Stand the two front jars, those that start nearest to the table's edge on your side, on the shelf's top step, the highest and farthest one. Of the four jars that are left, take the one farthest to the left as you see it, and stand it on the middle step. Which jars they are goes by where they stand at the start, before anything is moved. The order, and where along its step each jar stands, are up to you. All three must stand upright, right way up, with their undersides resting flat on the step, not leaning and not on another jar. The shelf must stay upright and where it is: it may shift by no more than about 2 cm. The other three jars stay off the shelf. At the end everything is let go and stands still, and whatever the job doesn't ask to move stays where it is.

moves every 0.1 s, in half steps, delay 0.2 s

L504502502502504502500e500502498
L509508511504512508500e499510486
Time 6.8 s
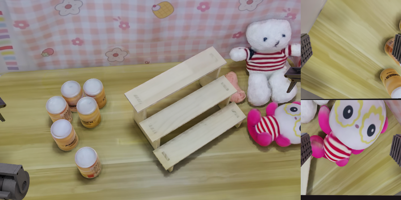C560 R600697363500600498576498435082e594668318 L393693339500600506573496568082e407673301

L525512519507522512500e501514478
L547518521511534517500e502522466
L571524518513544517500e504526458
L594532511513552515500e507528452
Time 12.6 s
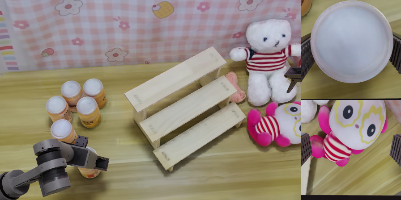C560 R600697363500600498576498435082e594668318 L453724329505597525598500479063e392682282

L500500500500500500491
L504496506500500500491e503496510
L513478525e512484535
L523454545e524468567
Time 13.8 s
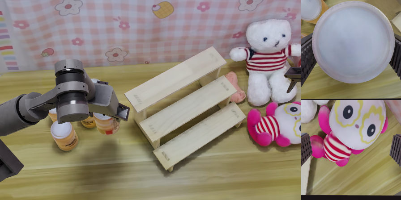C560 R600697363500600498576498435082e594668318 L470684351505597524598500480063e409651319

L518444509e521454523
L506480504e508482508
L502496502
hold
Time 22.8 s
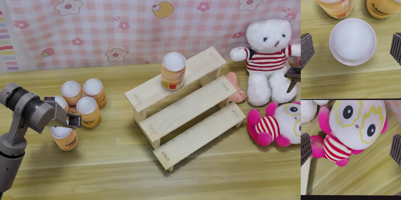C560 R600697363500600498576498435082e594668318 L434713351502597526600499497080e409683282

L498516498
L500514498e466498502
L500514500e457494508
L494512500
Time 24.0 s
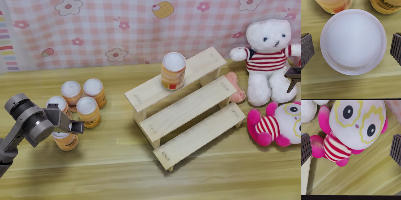C560 R600697363500600498576498435082e594668318 L433720351501596526600500497080e394682283

L500506500e473492508
L496504500
L500504500
L500504500
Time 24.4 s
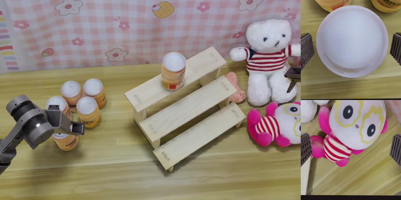C560 R600697363500600498576498435082e594668318 L433721351501597526600500497080e392681283

L500504500
L500506500e484494505
L500506498e480492507
L498504500
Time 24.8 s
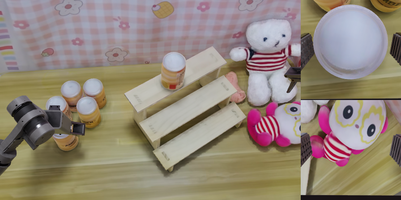C560 R600697363500600498576498435082e594668318 L433722351501597526600499497080e391681283

L498504500500502500500
L500504500
hold
hold
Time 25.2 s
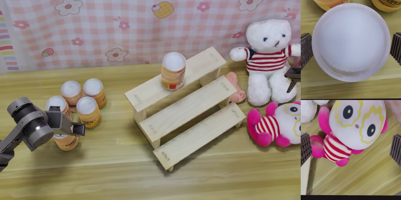C560 R600697363500600498576498435082e594668318 L433723351501596526600499497080e389680284

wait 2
L500500500500500500491
L498502500500500500491
L498502500500500500483
L500500500500500500483
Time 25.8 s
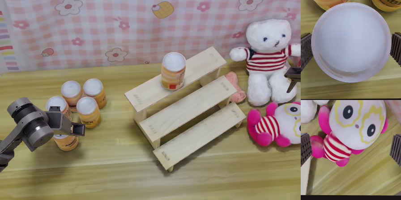C560 R600697363500600498576498435082e594668318 L433723351501596526600499497070e389680284

L500500500500500500485
L500500500500500500488
L500500500500500500491
L512488501498500498491e505494514
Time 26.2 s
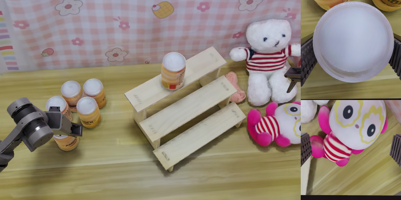C560 R600697363500600498576498435082e594668318 L433723351501596526600499497063e389680285

L542452502496498494490e517480547
L574408504497498490490e531458582
L590374503499500490490e544436609
L580356495e551416615
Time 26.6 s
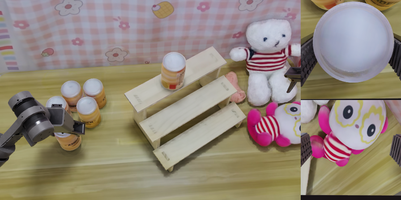C560 R600697363500600498576498435082e594668318 L441714350505597523600495498063e392674294

L563352488504504504490e556404611
L541366486508504508490e553402595
L523392489510504509490e542416569
L508434496508502506490e528446540
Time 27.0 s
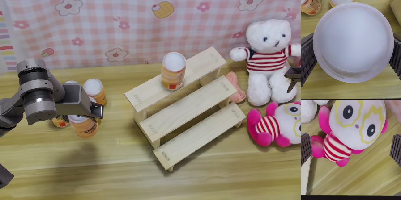C560 R600697363500600498576498435082e594668318 L454685346504597523600497498063e402659313

L504474500e511478515
L502494500
hold
hold
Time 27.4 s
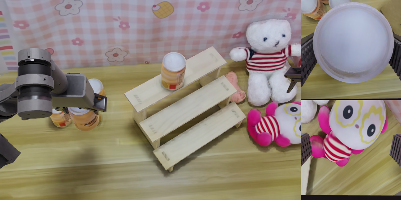C560 R600697363500600498576498435082e594668318 L455676345501596526600500497063e407650321

hold
L510500505498502500490e504494504
L537500514498508500490e515482511
L567500528498512502490e531468518
L588500541496514502490e545454525
L599498550498514500490e551444525
